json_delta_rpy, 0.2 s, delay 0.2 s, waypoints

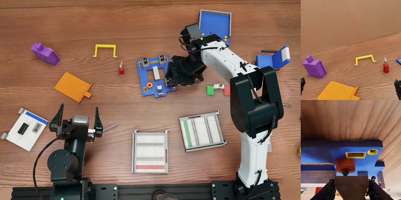R 386 -33 45, -9 51 -85, -99 -15 1, 30. L 242 246 186, 100 -4 -8, -6 -97 -24, 90. Camera 18 46 899, 33 -1 -95, -3 -100 0

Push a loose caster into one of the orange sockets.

{"right": {"position": {"x": -6.1, "y": -3.8, "z": -20.0}, "rotation": {"roll": -1.3, "pitch": 1.6, "yaw": -0.5}, "grip": 0.22}, "left": {"position": {"x": 0.0, "y": 0.0, "z": 0.2}}}
